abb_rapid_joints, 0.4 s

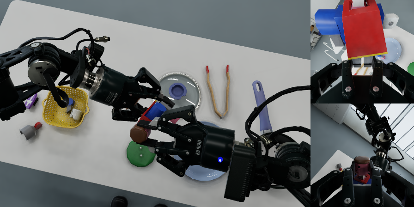R joints 94 -53 -3 108 -119 -23 24, 300 13 446, 5 98 -18, 81 7 59, 32. L joints -97 32 13 -77 -49 -26 37, 384 -5 336, -2 -84 -55, -64 43 -63, 43. Camera 205 -28 992, 27 5 -96, 19 -98 0
T_ROB_R: MoveAbsJ [93.7,-53.2,-2.7,108.4,-119.1,-23.4,23.8], vmax, fine, tool0;
T_ROB_R: g_MoveTo 32.1;
T_ROB_L: MoveAbsJ [-97.0,32.0,13.1,-77.0,-48.5,-26.3,37.3], vmax, fine, tool0;
T_ROB_L: g_MoveTo 43.2;

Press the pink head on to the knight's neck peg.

T_ROB_R: MoveAbsJ [95.6,-53.0,-2.8,110.5,-123.7,-21.3,22.9], vmax, fine, tool0;
T_ROB_R: g_MoveTo 0.0;
T_ROB_L: MoveAbsJ [-102.7,28.2,19.6,-72.6,-45.7,-33.1,37.1], vmax, fine, tool0;
T_ROB_L: g_MoveTo 0.4;
